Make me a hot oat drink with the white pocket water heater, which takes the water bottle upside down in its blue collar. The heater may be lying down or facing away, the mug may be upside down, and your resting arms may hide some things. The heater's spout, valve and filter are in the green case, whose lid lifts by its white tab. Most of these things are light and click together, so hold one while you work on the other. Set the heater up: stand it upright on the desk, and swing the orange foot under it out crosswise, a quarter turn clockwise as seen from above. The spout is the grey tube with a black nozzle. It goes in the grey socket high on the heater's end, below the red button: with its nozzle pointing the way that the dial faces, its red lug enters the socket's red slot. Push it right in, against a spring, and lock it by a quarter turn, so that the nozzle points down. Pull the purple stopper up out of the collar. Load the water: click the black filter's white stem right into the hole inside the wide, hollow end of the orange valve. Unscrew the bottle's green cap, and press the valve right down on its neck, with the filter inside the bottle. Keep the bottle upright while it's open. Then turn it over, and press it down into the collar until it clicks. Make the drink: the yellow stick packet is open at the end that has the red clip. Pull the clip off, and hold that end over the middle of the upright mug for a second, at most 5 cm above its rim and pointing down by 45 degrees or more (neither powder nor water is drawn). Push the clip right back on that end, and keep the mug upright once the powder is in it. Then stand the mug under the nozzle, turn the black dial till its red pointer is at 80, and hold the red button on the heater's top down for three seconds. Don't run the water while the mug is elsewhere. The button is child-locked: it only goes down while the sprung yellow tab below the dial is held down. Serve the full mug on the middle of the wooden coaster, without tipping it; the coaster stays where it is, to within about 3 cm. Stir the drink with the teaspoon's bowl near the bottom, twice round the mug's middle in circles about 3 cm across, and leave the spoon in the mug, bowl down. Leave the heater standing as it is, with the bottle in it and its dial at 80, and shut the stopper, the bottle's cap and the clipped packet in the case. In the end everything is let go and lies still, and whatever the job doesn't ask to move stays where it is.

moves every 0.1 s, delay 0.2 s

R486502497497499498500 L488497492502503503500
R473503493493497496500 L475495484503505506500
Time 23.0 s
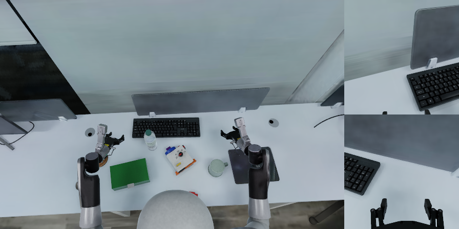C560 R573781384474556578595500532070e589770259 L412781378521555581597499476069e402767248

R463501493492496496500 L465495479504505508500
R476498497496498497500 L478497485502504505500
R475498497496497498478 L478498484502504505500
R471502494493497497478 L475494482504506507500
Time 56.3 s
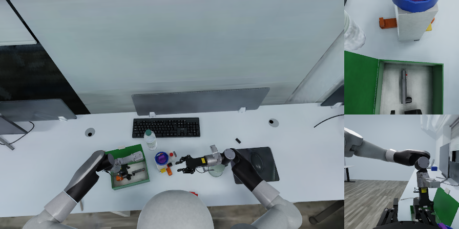C560 R498747320405478477475504597028e606747272 L431801328526596509533500405040e374723257

hold
L503508500
L505516500
L505513498
L505512498
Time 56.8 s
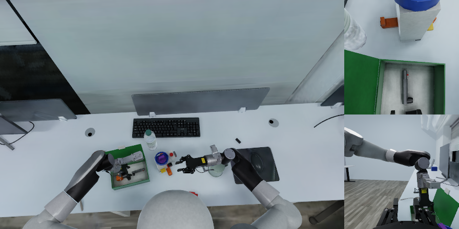C560 R498747320405478476475503597028e606747272 L432804328526596509533500406040e374724257

L505513500
L505514499
L503509499
L503507499
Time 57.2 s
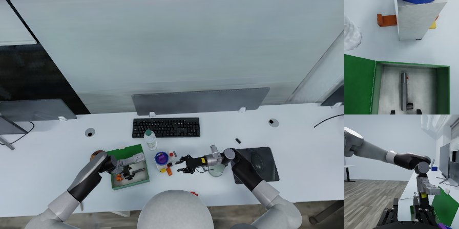C560 R498747320405478476475503597028e606747272 L433808329526596509533500406040e375726258

L504507500
L504509499
L504509499
L504509499
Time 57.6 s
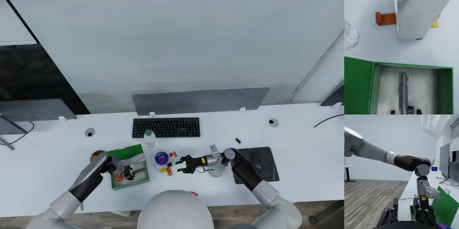C560 R498747320405478476475503597028e606747272 L434810329526596509533500406040e375727259

L504507499
L502504499500501500460
L502502499500501500460
L501501500500501500473
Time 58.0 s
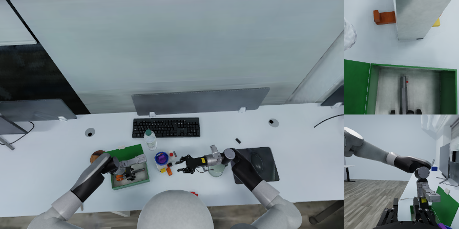C560 R498747320405478476475503597028e606747272 L434813329526596509532500405028e376728259

L501501500499501500476
L501501500499500500476
L501501500500500500476
hold
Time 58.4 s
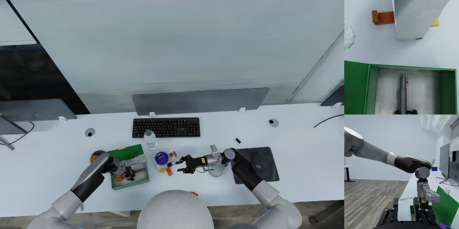C560 R498747320405478476475503597028e606747272 L434813329526596508532499405025e376728260

hold
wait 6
L497485497
L493468496500500499490
L495455499503500495490
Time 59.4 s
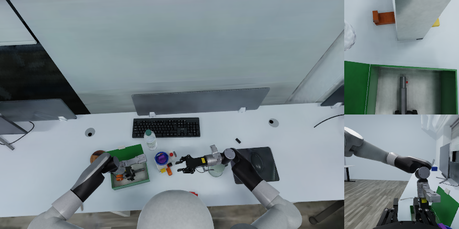C560 R498747320405478476475503597028e606747272 L434810327527596507531498405025e375726258

L500454499504500492490
L509463497505500488490
L517470497506500484490
L520477495505500483490
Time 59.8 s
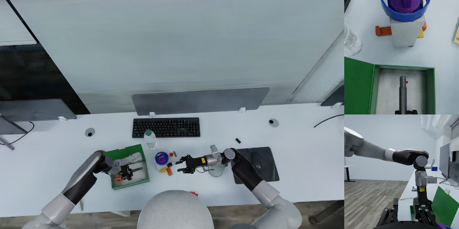C560 R498747320405478476475503597028e606747272 L437793326541591512531499405025e372721251

L520480495505500483490
L521481495505500483490
L521482495505500483490
L521482495505500483490
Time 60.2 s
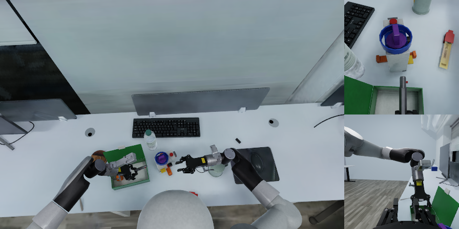C560 R498747320405478476475503597028e606747272 L445786324560578517530498405025e370718245

L521482494504500483490
L522481494504500483490
L522482494505500483490
L522483494505500483490
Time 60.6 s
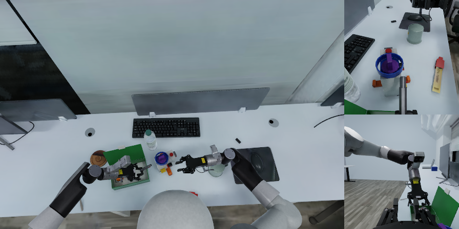C560 R498747320405478476475503597028e606747272 L455777323578559522529497404025e369716241

L522483493504500483490
L523482493504501482490
L523482493504501482490
L523483495504500482490
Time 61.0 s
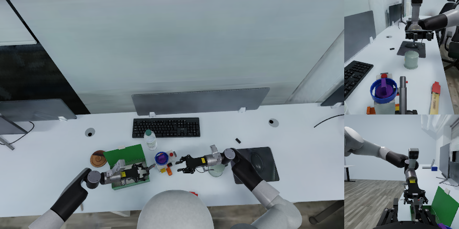C560 R498747320405478476475503597028e606747272 L465768320591532526528497404025e369718240

L523483495504500482490
L524483494505501482490
L524482494505501482490
L524482494504500482490
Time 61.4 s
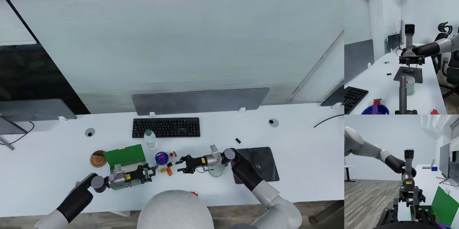C560 R498747320405478476475503597028e606747272 L475760318596505526527497404025e370724242

L523482494504500482490e509530505
L524482494504501482490e512533506
L524481495505501482490
L515489497503501489490
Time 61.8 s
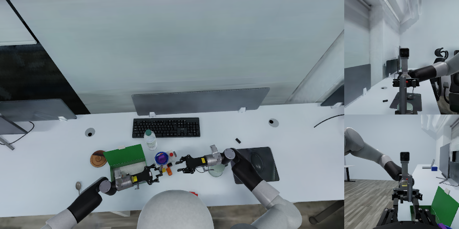C560 R498747320405478476475503597028e606747272 L484752316594479526525497403025e373733245

L505498499500500497490
hold
hold
hold
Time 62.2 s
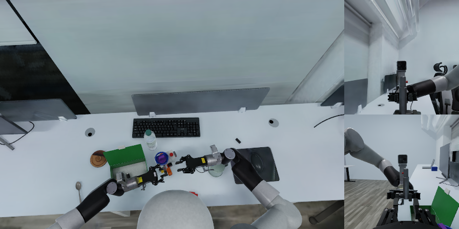C560 R498747320405478476475503597028e606747272 L486751315593473525525496403025e376738246

hold
R492498498
R485496497
R481494494
R481495495
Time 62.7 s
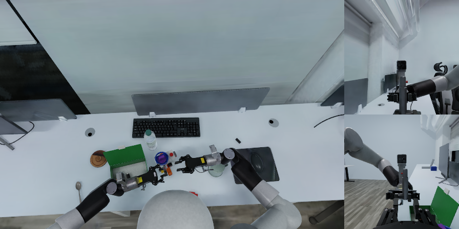C560 R495747320405479477475503597028e605748273 L486751315593473525525496403025e376738246

R482495495
R484496495
R487497496
R493498497
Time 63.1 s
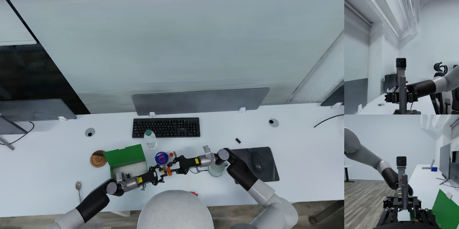C560 R488745319405479477475503597028e603749274 L486751315593473525525496403025e376737246

R494498498
R493498498
R492498497
R492498497501500500500
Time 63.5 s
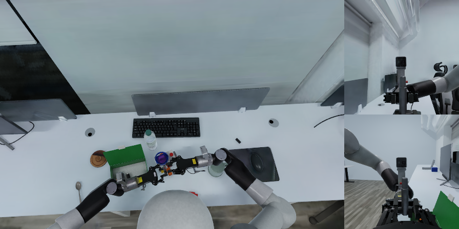C560 R485744318405478477475503597028e602750275 L486751315593473525525496403025e376737246

R492498497
R495498497
R498499498500499500472
R499500499500499500472
